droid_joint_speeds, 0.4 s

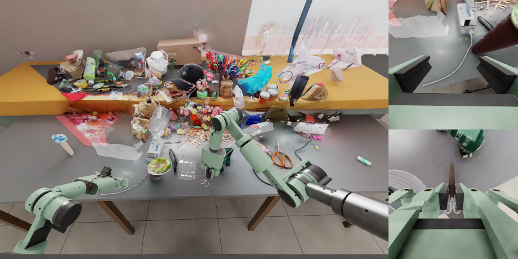R joints 143 -101 -103 -62 16 109 68, 532 -72 64, -1 3 -100, -52 -85 -3, 12. L joints 95 106 -74 -127 16 81 -9, 484 328 124, 63 -14 -77, -23 -97 -1, 75. Torso joints 644. Base. Head 0 45. Camera 106 1 787, 71 0 -70, 0 -100 0

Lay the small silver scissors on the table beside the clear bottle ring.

[0.03, 0.03, -0.07, 0.07, 0.07, -0.06, 0.01, 0.94, 0.00, 0.00, 0.00, 0.00, 0.00, 0.00, 0.00, 0.00, 0.000, 0.000, 0.000, 0.000, 0.00, 0.00]
